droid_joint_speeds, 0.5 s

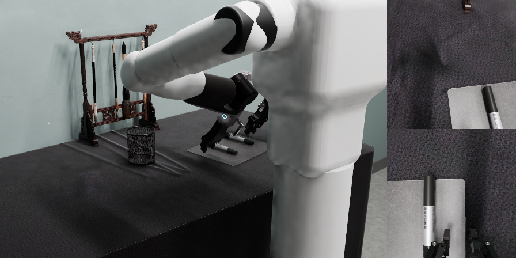R joints 20 57 -37 -102 88 48 -30, 455 -290 37, 48 15 -86, 15 -99 -9, 26. L joints -68 9 105 -93 -120 -17 74, 421 -68 41, 61 -7 -79, 2 -99 11, 26. Camera -610 844 547, 73 -61 -31, -64 -77 0

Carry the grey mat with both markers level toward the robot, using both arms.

[0.00, -0.03, -0.06, 0.07, -0.09, -0.06, 0.07, 0.64, -0.04, -0.06, 0.14, 0.07, -0.07, -0.12, -0.09, 0.63]
